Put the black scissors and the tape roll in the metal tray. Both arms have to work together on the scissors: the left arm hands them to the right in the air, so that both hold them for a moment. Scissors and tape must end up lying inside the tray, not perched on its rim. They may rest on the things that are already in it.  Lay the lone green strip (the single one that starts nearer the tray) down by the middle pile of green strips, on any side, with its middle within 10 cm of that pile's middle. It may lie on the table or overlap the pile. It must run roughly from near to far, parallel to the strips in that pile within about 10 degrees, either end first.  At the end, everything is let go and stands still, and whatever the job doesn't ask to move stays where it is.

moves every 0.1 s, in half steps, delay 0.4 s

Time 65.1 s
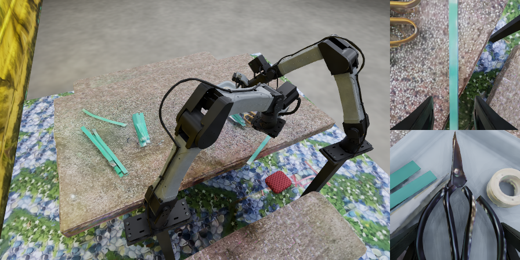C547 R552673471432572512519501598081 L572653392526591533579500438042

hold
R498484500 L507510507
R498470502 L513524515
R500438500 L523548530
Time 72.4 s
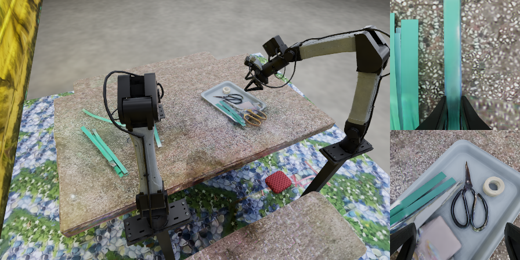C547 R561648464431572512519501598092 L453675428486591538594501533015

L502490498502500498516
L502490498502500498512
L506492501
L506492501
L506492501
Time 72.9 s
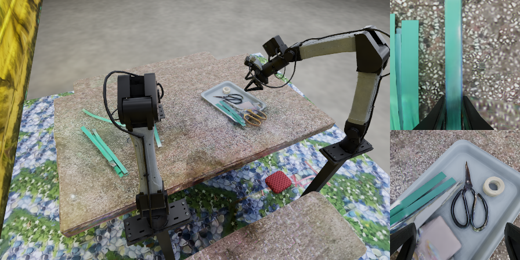C547 R561648464431572512519501598092 L453675428485591538594501533023

L504472502
L502454502
L500414498
L498376504510498503500
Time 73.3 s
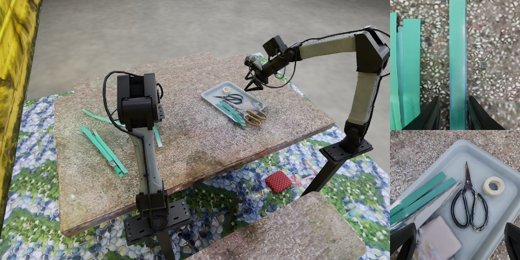C547 R561648464431572512519501598092 L453675428486591538594500533029

L498352504519498506500
L498350502523498506500
L497384494519498506500
L498414496516498506500
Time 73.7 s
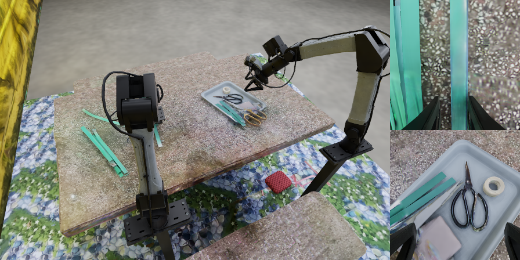C547 R561648464431572512519501598092 L454673422488595530594501533029

L495442506512498505500
L495460510510498505500
L494468516510498505500
L494468516510498503500
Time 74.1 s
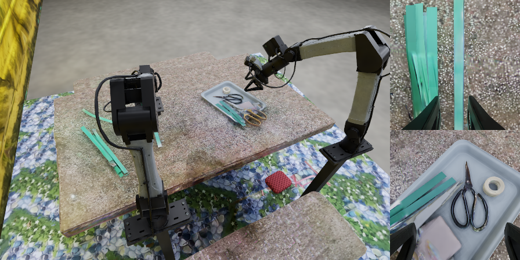C547 R561648464431572512519501598092 L455656418488593535594500533029

L494470516510498503500
L494468516510498505500
L494470516510498505500
L496474516508498503500
L497482512506500503500
L499490506
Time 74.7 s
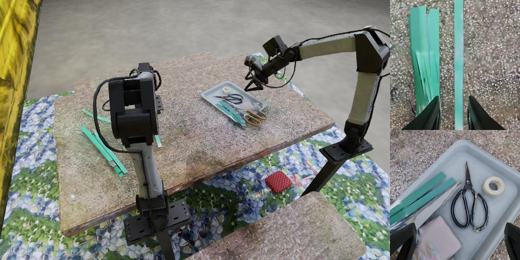C547 R561648464431572512519501598092 L455653417488593536594500533029

L500496502
hold
hold
hold
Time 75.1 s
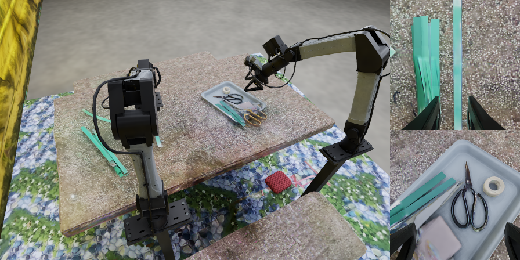C547 R561648464431572512519501598092 L455650418487591539594499533029

hold
hold
hold
hold
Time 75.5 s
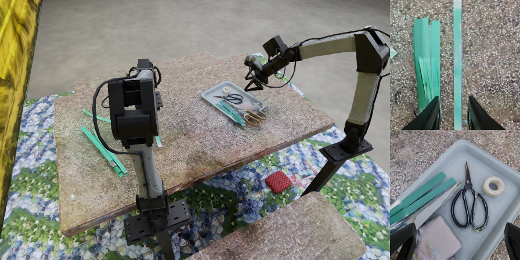C547 R561648464431572512519501598092 L455650418486591539594500533029

hold
hold
hold
hold
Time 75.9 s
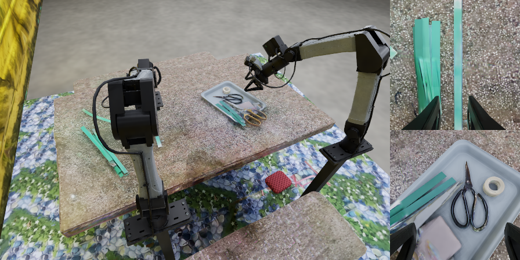C547 R561648464431572512519501598092 L455650418486591539594500533029

hold
hold
hold
hold
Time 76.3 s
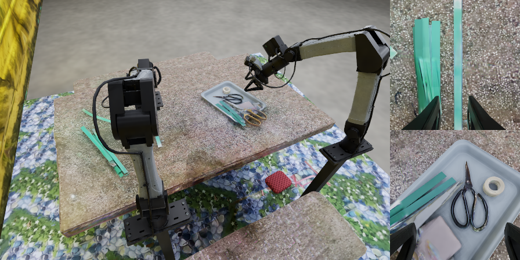C547 R561648464431572512519501598092 L455650419486591539594500533029

done
